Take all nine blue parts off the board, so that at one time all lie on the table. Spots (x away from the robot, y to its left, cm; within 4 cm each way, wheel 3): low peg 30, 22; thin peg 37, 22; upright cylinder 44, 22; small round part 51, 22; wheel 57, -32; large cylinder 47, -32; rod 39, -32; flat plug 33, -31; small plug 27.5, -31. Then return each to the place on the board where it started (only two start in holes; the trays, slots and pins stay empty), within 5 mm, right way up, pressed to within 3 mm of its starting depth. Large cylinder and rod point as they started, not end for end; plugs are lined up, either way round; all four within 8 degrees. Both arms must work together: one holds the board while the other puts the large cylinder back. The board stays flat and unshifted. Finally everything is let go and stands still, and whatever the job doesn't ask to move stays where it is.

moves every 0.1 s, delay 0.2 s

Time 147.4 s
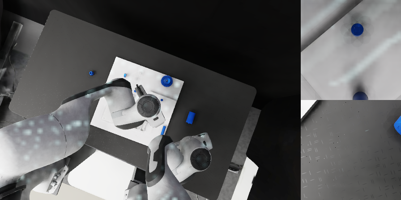C588 R537711207501600502595498532011e493568162 L493707249500600503551502414038e409584211

R487500551497513502490 L450495515497488499500
R490503551497514501490 L452496515497488498500
R491506551496515500490 L453496515497488498500
R492508551496515500490 L452496515498488498500
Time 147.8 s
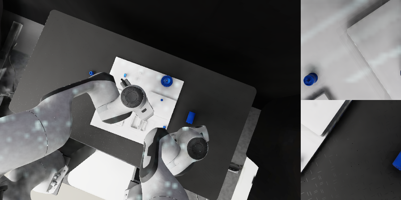C588 R532709219499600503597500523011e490569163 L479706256499600502560502420038e402580211

R491509551496515500490 L453495516498488498500
R492508552496515500490 L453495516498488498500
R492507552496516499490 L453495516498488498500
R492506553496516499490 L453495516499488498500
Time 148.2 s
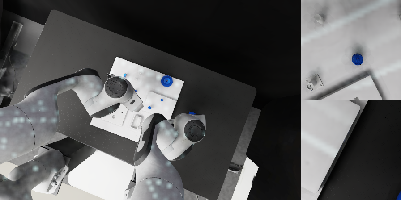C588 R529709233499600503599501510011e487572171 L466707263498600501570502428038e398578212

R491506553497516499490 L454495516499489498500
R491507553497515500490 L454495515499489498500
R491508553497515500490 L455495515498489497500
R492511552497515500490 L455495515498489497500
